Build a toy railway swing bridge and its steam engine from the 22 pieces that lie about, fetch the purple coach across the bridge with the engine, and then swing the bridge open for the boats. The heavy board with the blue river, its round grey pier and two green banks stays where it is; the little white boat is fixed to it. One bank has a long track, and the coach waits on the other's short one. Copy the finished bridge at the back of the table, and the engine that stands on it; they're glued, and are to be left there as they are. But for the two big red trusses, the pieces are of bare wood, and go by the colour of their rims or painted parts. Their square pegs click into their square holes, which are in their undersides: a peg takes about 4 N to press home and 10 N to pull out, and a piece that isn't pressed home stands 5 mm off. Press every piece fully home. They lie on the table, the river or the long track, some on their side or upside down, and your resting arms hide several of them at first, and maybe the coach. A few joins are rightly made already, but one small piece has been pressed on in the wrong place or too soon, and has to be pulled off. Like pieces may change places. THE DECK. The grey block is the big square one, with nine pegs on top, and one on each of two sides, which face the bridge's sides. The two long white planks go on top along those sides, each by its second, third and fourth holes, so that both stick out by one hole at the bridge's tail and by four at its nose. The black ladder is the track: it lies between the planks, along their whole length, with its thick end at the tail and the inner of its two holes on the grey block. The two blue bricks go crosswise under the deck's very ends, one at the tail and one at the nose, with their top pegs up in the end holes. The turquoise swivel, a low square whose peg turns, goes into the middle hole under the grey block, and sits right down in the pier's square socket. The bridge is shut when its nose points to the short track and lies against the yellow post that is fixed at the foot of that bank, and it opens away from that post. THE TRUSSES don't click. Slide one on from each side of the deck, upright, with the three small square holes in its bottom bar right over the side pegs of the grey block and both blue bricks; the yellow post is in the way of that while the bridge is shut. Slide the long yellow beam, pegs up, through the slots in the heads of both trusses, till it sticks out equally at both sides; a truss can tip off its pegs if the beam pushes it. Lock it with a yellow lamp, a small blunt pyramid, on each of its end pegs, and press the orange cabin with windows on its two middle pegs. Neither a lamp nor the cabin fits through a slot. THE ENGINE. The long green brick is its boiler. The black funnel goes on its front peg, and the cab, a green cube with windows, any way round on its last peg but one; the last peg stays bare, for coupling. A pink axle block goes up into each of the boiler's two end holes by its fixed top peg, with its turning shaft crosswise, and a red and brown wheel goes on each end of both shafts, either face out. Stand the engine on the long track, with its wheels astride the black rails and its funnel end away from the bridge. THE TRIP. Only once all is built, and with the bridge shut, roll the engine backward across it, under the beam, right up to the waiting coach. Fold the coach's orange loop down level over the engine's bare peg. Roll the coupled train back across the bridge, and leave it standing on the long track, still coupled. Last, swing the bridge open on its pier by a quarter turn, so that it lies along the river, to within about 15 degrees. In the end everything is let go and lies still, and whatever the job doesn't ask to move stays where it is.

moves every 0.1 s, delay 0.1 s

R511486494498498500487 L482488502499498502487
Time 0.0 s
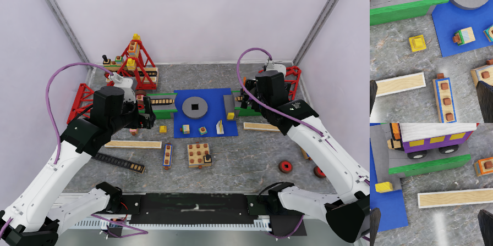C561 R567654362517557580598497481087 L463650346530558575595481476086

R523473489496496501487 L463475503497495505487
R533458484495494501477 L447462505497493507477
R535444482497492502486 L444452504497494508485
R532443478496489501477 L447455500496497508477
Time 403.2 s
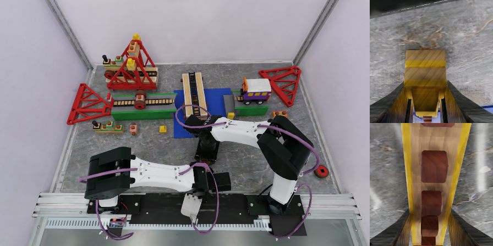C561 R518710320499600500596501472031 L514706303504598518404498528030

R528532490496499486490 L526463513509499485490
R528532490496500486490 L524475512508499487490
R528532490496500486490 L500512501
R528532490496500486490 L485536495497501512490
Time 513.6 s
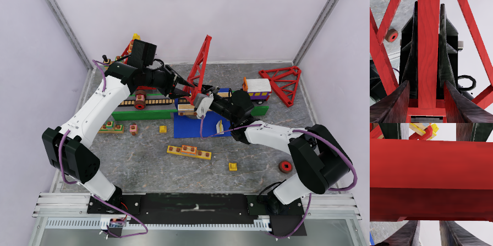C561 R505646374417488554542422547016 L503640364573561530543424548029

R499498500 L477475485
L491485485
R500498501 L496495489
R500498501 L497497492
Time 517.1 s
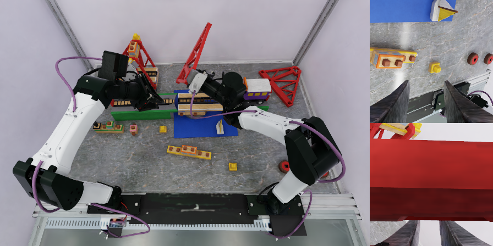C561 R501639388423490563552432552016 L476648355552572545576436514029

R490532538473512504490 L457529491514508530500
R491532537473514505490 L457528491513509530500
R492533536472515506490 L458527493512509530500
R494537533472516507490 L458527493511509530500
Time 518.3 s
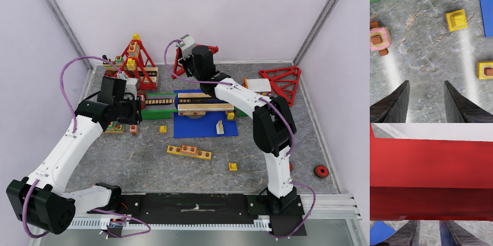C561 R499658417457525587586481548016 L454667354521578558597490478029

R505534504485515504490 L526495545513506487500
R506534502486516504490 L528492545513507485507
R508535501486517504490 L529490545514508484507
R509534499487517504490 L528488541514508484506
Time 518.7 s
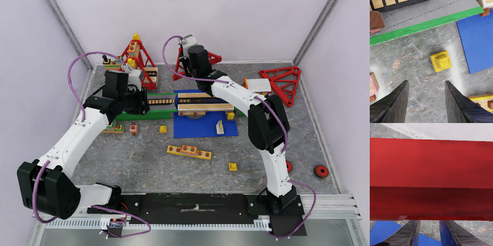C561 R501664419469534589593490536016 L461667367533570564594481472033

R511536496488519504490 L529485542515509483508
R514539494488520504490 L530482543517510482508
R512535493490518503490 L526483536515509485505
R515537489490518503490 L526482537516511484508
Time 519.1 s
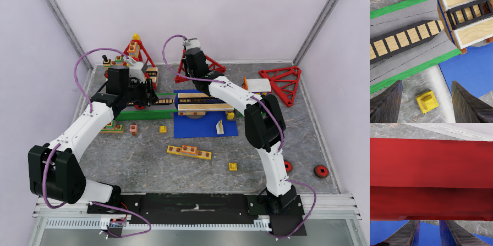C561 R505671419482541590598497521016 L468667379547557567588473461042

R518539485490520503490 L527479537518512483507
R515538478492516502490 L527477539520515482510
R512541470493512500490 L527477538522517482505
R508535473494507498490 L525475532523518483510
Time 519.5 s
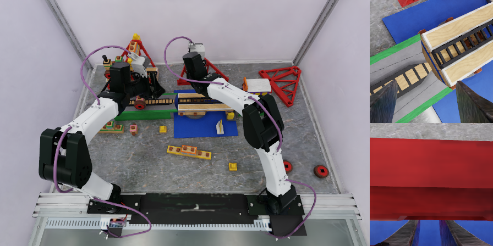C561 R509679417495546589600502505016 L474666389561541567579466449052

R504512482498504499490 L523472528525519483507
R501489494503503502490 L521471521526521485505
R503485497503503502490 L518473516527522486500
R503486497503503501490 L514478509527522489500
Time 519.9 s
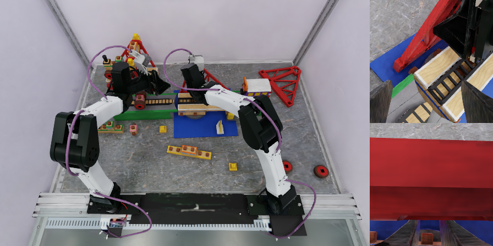C561 R509688411498552586600500502016 L479666398576521561564466431059

R503487497503502501490 L512481504528522491500
R503488497502502501490 L509486498528523493500
R501492497 L506490494527522495500
R500497498 L504490493522517496500
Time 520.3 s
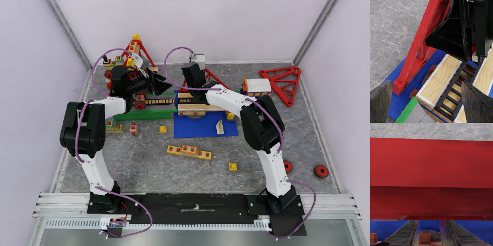C561 R510684411500549587600501500016 L482667400588502547546477414059

R499504498 L503490492518513498500
R500507498 L503489493515511499500
R500507498 L502493494512509499500
R500506499 L500499496509507500500
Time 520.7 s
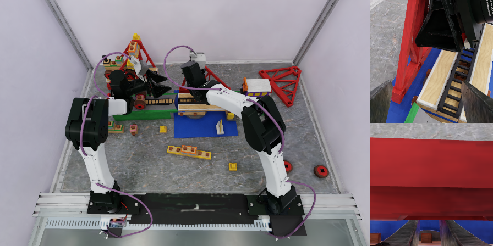C561 R510683411500549587600502499016 L482667397594494534533492406059

R500505500 L499503496507506500500
R500504500 L499503496507506500500
R500504500 L500502498506504500500
R500504500 L500500500503503499500
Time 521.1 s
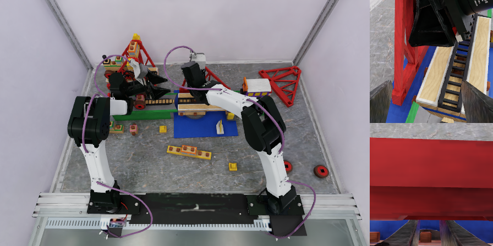C561 R510683411500549587600502499016 L482669395596492526526499404059

R500504500 L500497502
R500504500 L500496503
R500504500 L500496504
R500504500 L500498504
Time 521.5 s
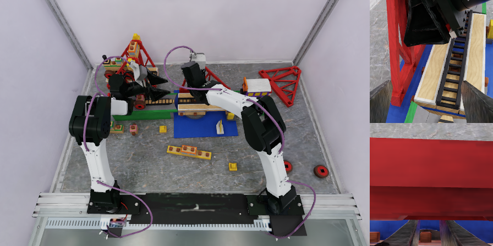C561 R510683411500549587600502499016 L482669394597491523523503403059

R500504500 L500499504
R500504500 L500500503
R500503500 L500500503
R500504500 L500500502
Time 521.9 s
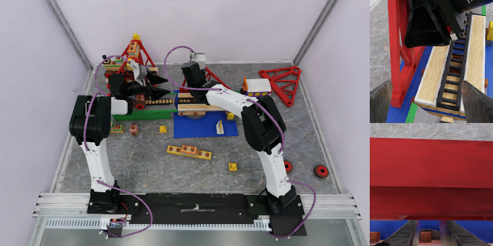C561 R510683411500549587600502499016 L482669395597491523523502403059

R500503500 L500499502
R500503500 L500500502
R500503500
R500503500
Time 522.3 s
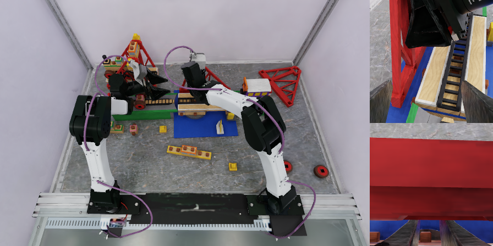C561 R510683411500549587600502499016 L482668395597491523523501403059

R500503500
R499503500
R499502500
R499502500
hold
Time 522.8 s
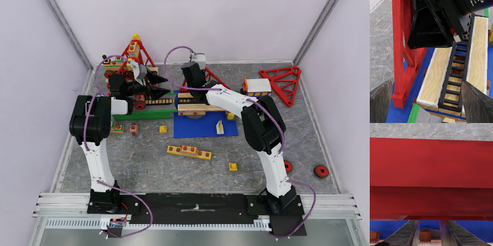C561 R510684411500549587600501499016 L482668396597491524524501403059

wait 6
R499499498
R499499496
R499499494
R498500491
R498500489500499500490
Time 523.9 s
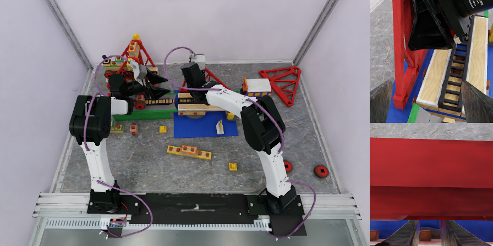C561 R510685410500550587600501500016 L482668396597491524524501403059

R499499489
R499494491
R500493492501500500490
R500493492
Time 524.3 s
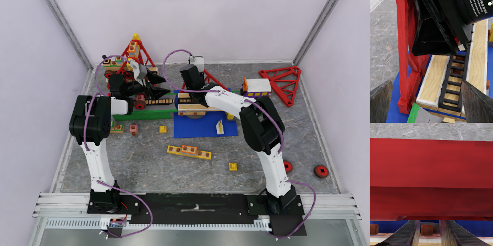C561 R510687409500551586600499501016 L482669396597491524524501403059

R501493491
R502493492500501502490
R504492492
R505492493500501504490
R505492493501501505490
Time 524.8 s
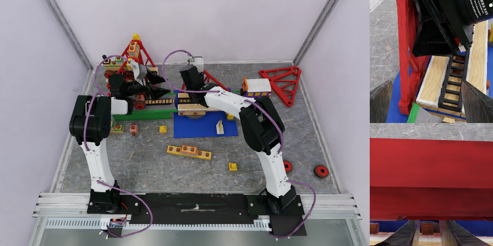C561 R509687409500551586600499501016 L482669396597491524524501403059

R505492493500501505490
R505493493500501504490
R503494493499501502490
R502494492
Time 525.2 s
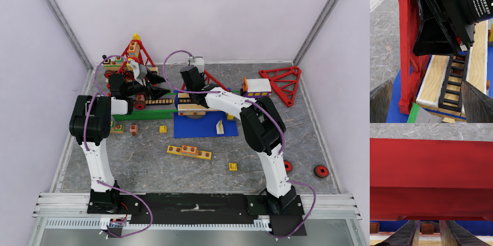C561 R509686408499550587600500501016 L482669396597491524524501403059

R502494492499501501490
R501494492499501500490
R502494492
R503493492499501501490
R504493492499501502490
R505493493499501503490
R504493492
R503493490
R502494489499501502490
R501494489499501501490
R501494489
R501494489
R501494489
R502494489
R502494490
R502494491
R502495492
R501497493
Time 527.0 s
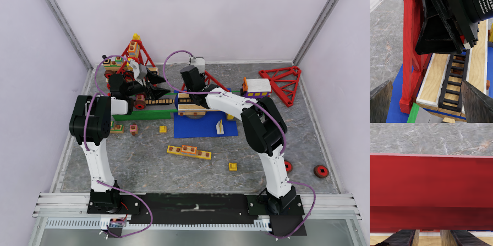C561 R510685407499550587600501500016 L482669396597491524524501403059

R500499497
R500500499
hold
hold
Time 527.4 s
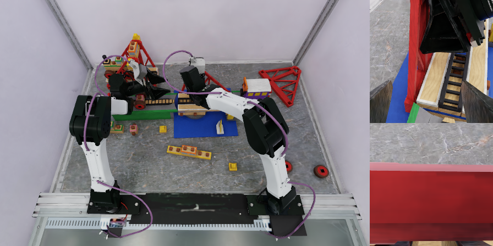C561 R510685405499550586600501500016 L482669396597491524524501403059

hold
R501500503
R501500503
R501500503
R501499503
R501498502
R501498501500501501490
R501497500
R501497500
R501498500
R501498500
R501498500
R501498500
R501498501
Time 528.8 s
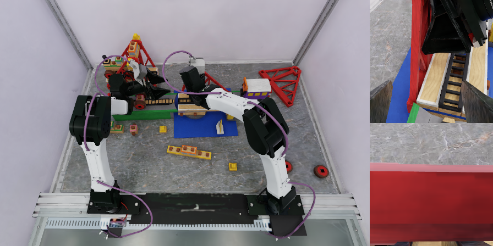C561 R510685405500551586600501500016 L482669396597491524524501403059

R500498501
R500497501
R500498501
R500498501
R500498502
R500498502
R500498502
R500498502
R500498502
R500498501
R499498501
R499498501
R499498501
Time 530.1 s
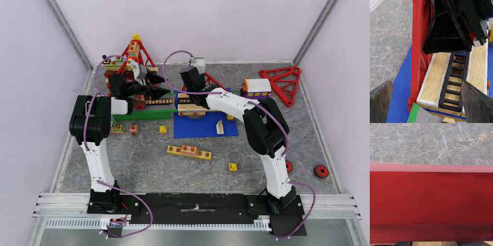C561 R510685404500552586600501500016 L482669396597491524524501403059

R499498501
R499498501
R499498501
R500498501
R500498502
R500499502
R499500500
R500501499
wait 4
R500501500500500500508
hold
R500501500500500500517
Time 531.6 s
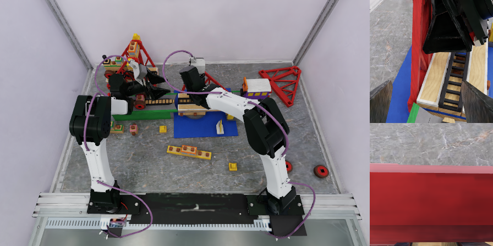C561 R510685404500552585600501499016 L482669396597491524524501403059

R500501500500500500516
R500501499500500499512
R502503498
R502505497498499497500
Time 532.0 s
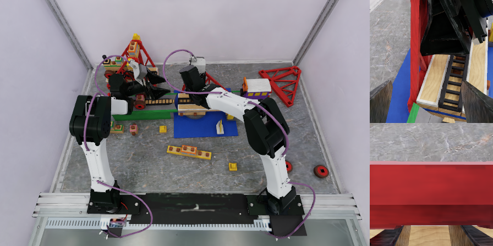C561 R509683405499550586600504499032 L482669396597491524524501403059

R503505497498499497500
R503499494498499497500
R502493490498499497500
R503482482498499498500
R502473475
R500480478498499498500
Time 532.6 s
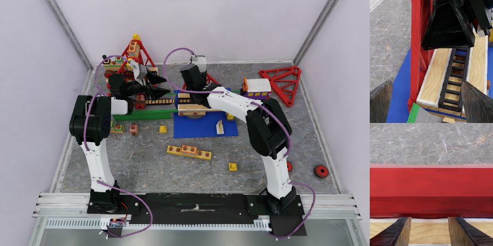C561 R510680403499550586600503499032 L482669396597491524524501403059

R499491484498500498500
R500507491496500497500
R502517494495501496500
R501517495495500496500
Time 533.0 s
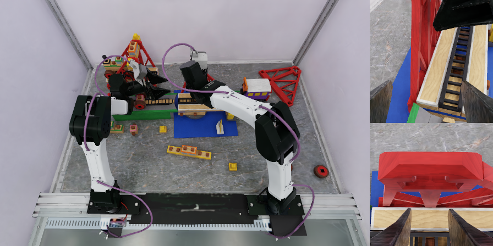C561 R510672400498549587600504500032 L482669396597491524524501403059

R500515496496500497500
R499514497497500497500
R498512498498500498500
R498511499
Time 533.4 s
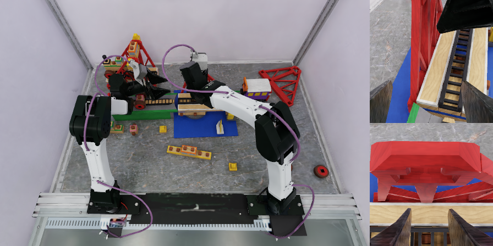C561 R510673399499550586600503499032 L482669396597491524524501403059

R498510500
R499509501
R500506501
hold
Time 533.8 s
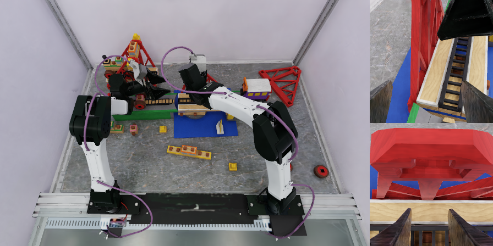C561 R510676398500552586600501499032 L482669396597491524524501403059

R500498501
R500497500
R500498500
R500498500
R500498500
R500498500
R500498500
R500498500
R500498500
R500497501
R500497501
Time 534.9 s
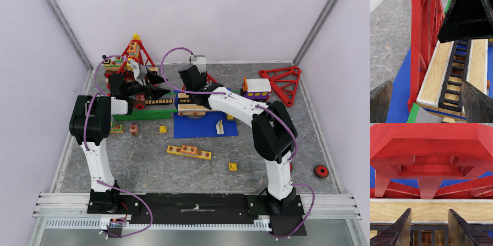C561 R510676398500552585600501499032 L482669396597491524524501403059

R500497501
R501492489
R501487478499500500500
R512490472497502500495
R522488472496505502495
R536495474495508502481
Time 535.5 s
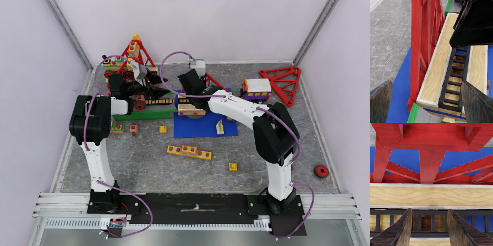C561 R510678393501554584600500499029 L482669396597491524524501403059

R543504476493510502484
R543510479492509501488
R545513480491510501488
R544512479491510501488
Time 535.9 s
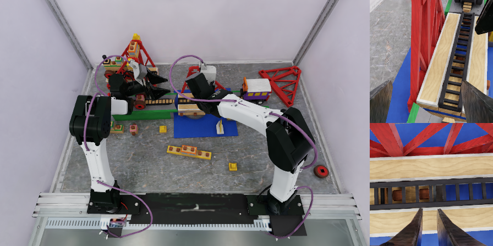C561 R520679386506559581600501492008 L482669396597491524524501403059

R540511478491509502495
R537510478492508502500
R533509480492507502500
R528509482492506502500
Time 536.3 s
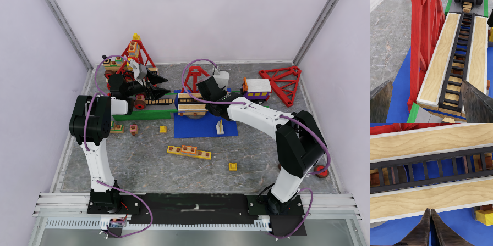C561 R532683380514564576598500482000 L482669396597491524524501403059

R523507485493505502500
R517505487494503502500
R514506489495502502500
R511506491495501502500
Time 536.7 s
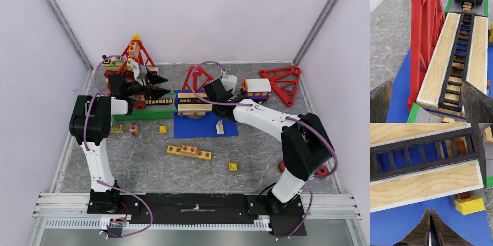C561 R539686377518567572597500477000 L482669396597491524524501403059

R510506493495501502500
R509506495496501502500
R509505495496501502500
R509506494496501502500
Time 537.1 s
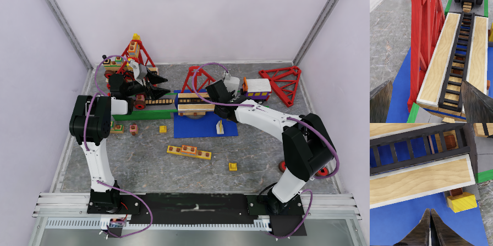C561 R541688376519568570597499475000 L482669396597491524524501403059

R507504495497501503500
R505502496498500503500
R503499497498500503500
R501496499499500503500
